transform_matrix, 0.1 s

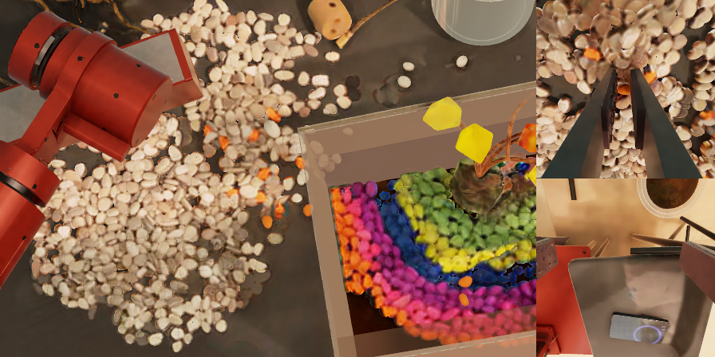R 315 -399 117, -1 3 -100, 0 -100 -3, 94. L 604 338 13, 15 7 -99, 35 -94 -1, 9. Camera 242 45 1106, 27 14 -95, 4 -99 -13
right matrix: 1.000 -0.001 -0.006 0.315 -0.001 -1.000 0.028 -0.399 -0.006 -0.028 -1.000 0.117; gripper: 0.094
left matrix: 0.924 0.350 0.152 0.604 0.344 -0.937 0.066 0.338 0.165 -0.008 -0.986 0.013; gripper: 0.009

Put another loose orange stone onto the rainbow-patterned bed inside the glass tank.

right matrix: 1.000 -0.002 -0.006 0.315 -0.002 -1.000 0.029 -0.400 -0.006 -0.029 -1.000 0.117
left matrix: 0.925 0.349 0.151 0.603 0.343 -0.937 0.061 0.333 0.163 -0.005 -0.987 0.035; gripper: 0.004
